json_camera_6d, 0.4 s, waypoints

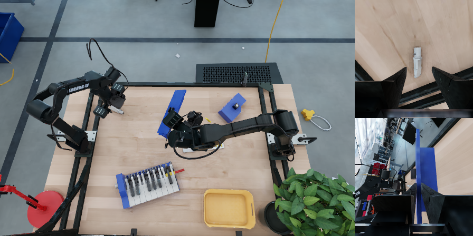R -12 5 906, -44 -48 75, 59 47 65, 8. L -326 -56 1097, 4 43 90, -46 81 -36, 55. Camera 1013, -2 -42 -91
{"right": {"position": [-0.012, 0.005, 0.906], "rotation": [0.673, -0.735, -0.076, 0.591, 0.474, 0.653], "gripper": 0.008}, "left": {"position": [-0.326, -0.056, 1.097], "rotation": [0.886, 0.400, -0.234, -0.461, 0.810, -0.363], "gripper": 0.055}}

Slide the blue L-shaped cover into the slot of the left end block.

{"right": {"position": [-0.011, 0.009, 0.901], "rotation": [0.704, -0.709, -0.036, 0.544, 0.506, 0.669], "gripper": 0.000}, "left": {"position": [-0.326, -0.056, 1.097], "rotation": [0.886, 0.400, -0.234, -0.462, 0.809, -0.365], "gripper": 0.055}}
